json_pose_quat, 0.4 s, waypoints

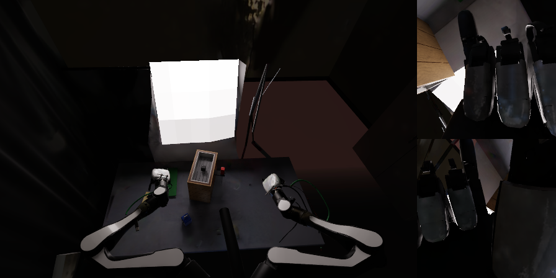R 376 -310 200, 20 -34 -92, -95 -30 -9, 65, tips 14 115 76, 16 25 82, 19 75 9, 38 72 0, 53 70 -9. L 393 311 189, 12 -21 -97, 97 25 6, 59, tips 26 -116 71, 27 -32 75, 21 -77 4, 37 -74 -6, 52 -73 -17. Camera -126 69 1165, 67 -1 -74, 0 -100 1
{"right": {"position": [0.376, -0.310, 0.200], "rotation": [0.080, 0.785, -0.586, 0.187], "gripper": 0.065, "thumb": [0.014, 0.115, 0.076], "index": [0.016, 0.025, 0.082], "middle": [0.019, 0.075, 0.009], "ring": [0.038, 0.072, 0.000], "little": [0.053, 0.070, -0.009]}, "left": {"position": [0.393, 0.311, 0.189], "rotation": [0.112, 0.610, 0.783, -0.048], "gripper": 0.059, "thumb": [0.026, -0.116, 0.071], "index": [0.027, -0.032, 0.075], "middle": [0.021, -0.077, 0.004], "ring": [0.037, -0.074, -0.006], "little": [0.052, -0.073, -0.017]}}

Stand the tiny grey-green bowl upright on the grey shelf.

{"right": {"gripper": 0.062}, "left": {"position": [0.325, 0.438, 0.099], "rotation": [0.112, 0.468, 0.875, -0.049], "gripper": 0.066, "index": [0.027, -0.033, 0.075]}}
